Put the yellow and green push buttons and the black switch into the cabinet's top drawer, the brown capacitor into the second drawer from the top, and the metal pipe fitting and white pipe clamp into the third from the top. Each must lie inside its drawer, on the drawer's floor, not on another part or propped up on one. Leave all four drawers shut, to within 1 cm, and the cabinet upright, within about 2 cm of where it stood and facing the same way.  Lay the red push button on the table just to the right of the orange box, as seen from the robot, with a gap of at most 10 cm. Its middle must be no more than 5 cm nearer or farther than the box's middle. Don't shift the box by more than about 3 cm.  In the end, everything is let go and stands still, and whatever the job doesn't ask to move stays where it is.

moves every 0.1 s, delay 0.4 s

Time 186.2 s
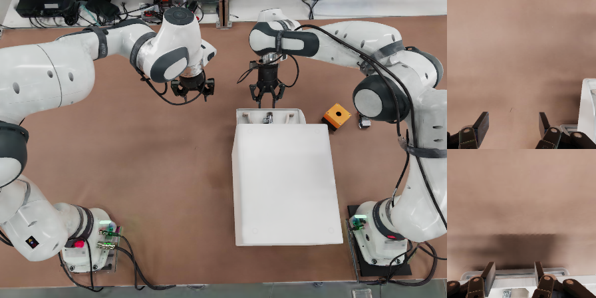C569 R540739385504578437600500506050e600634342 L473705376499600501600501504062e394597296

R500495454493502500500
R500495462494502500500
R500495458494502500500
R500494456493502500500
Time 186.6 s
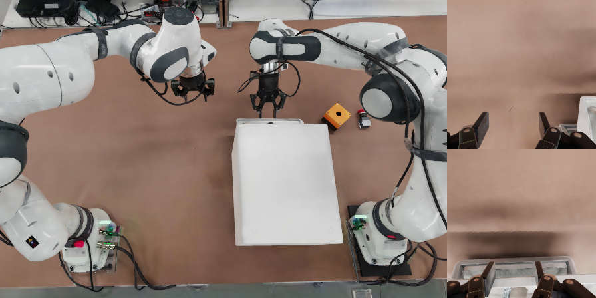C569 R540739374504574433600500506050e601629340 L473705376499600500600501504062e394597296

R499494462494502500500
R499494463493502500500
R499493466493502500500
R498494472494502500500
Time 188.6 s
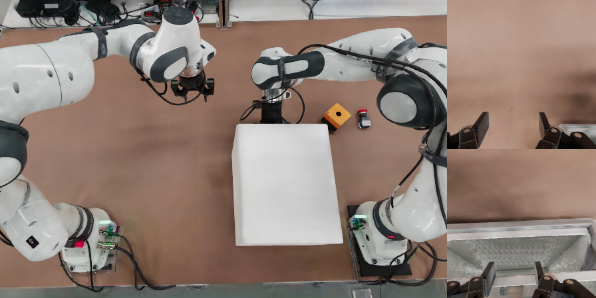C569 R542740343504563422600499505050e603619333 L473705376500600500600500504062e394597296

R496494494
R496494494
R496495494
R497496494
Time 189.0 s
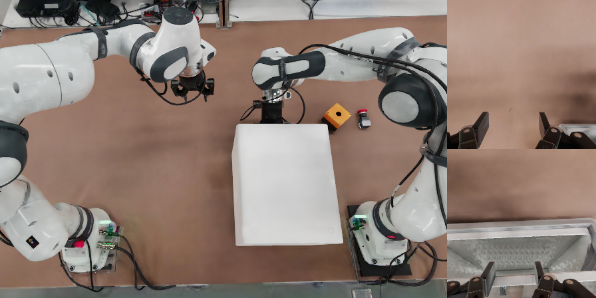C569 R542740343504563422600500505050e604619333 L473705376500600500600500504062e394597296

R498497494
R499497494
R499497494
R499491508498500499535
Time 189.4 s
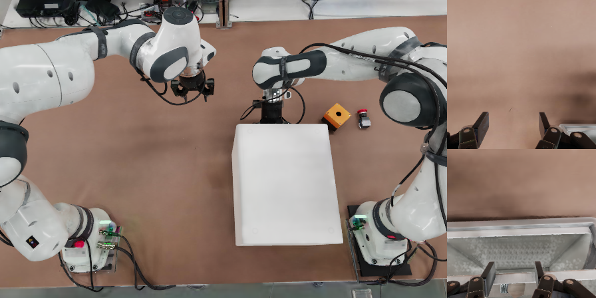C569 R542739343503563422600501504050e604618333 L473705376500600500600500504062e394597296

R498484521498500499534
R498480530499500499534
R497468541501501499522
R498459545502501498510
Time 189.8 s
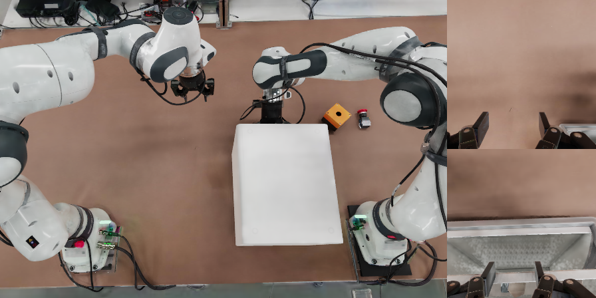C569 R541739343503563422600501504050e605618333 L473705376500600500600500504062e394597296

R500449539503501498500
R502442531504500498500
R503438523505500497500
R503436518506500497500
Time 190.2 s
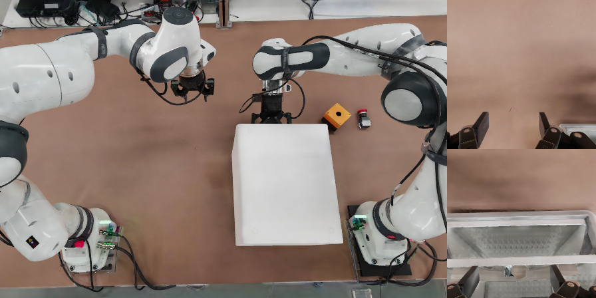C569 R541731348502561421600502504084e605618333 L473705376500600500600500504062e394597296

R502435515506500497500
R502435515506501498500
R501456514504501498500
R501477513502502498500
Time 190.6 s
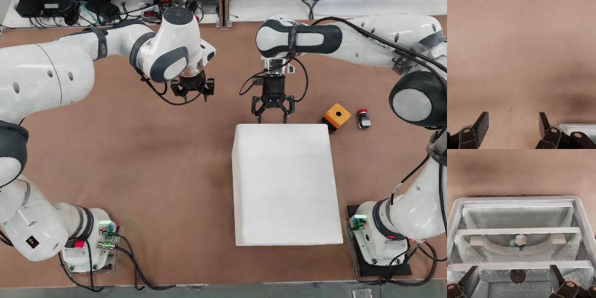C569 R540713354502563422600502504084e608614330 L473705376500600500600500504062e394597296

R500495511
R500504511
R500506511
R499506511
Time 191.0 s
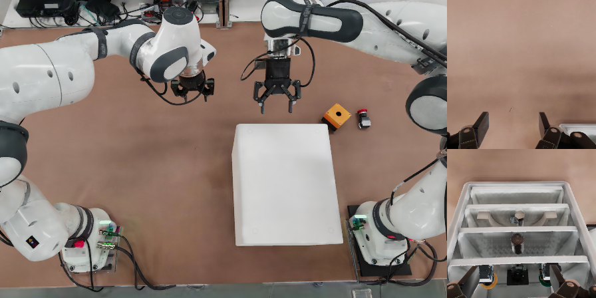C569 R541695355503567426600501506084e610608324 L473705376500600500600500504062e394597296

R499505511
R499505511
R499505511
R499505511
R499505511
R499504511
R498503509
R498501507
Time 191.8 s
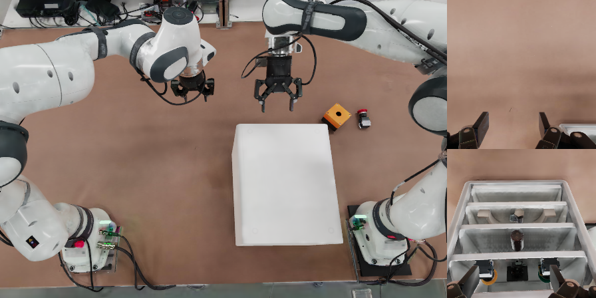C569 R541693356503567426600501505084e611608323 L473705376500600500600500504062e394597296

R499500504
R500499502
hold
R501498500
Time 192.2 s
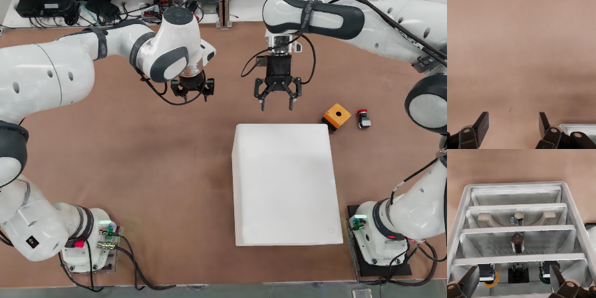C569 R541695357502566425600500503084e610609325 L473705376500600500600500504062e394597296

hold
hold
hold
hold
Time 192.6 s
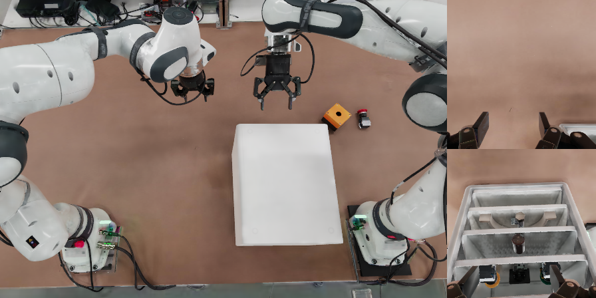C569 R540695358502566425600500503084e610610326 L473705376500600500600500504062e394597296

hold
hold
hold
hold
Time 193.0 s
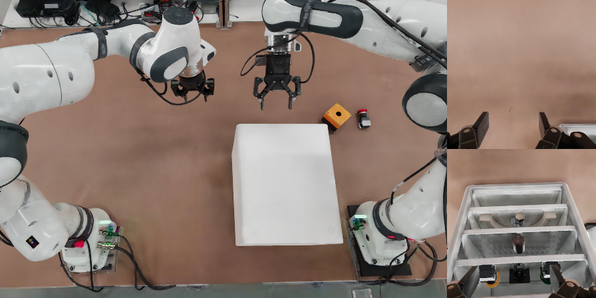C569 R540695358502566425600500503084e610610326 L473705376500600500600500504062e394597296

hold
hold
hold
hold
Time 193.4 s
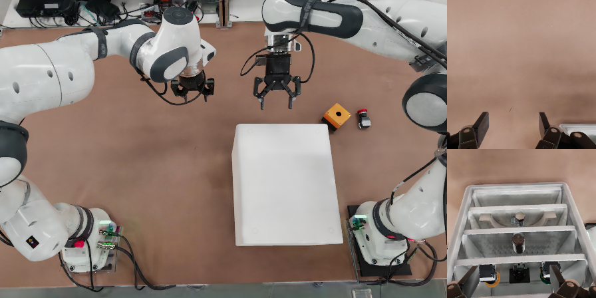C569 R540695358502566425600500503084e610610326 L473705376500600500600500504062e394597296

R502500501
R502500501
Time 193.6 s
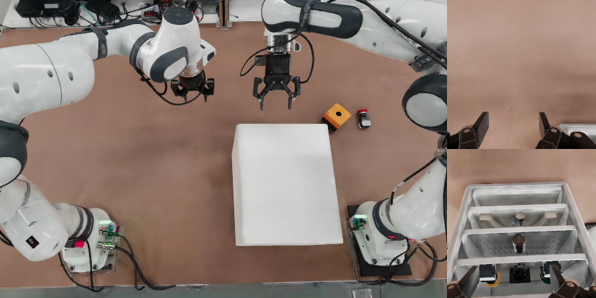C569 R540695358502566425600500503084e610610326 L473705376500600500600500504062e394597296

done
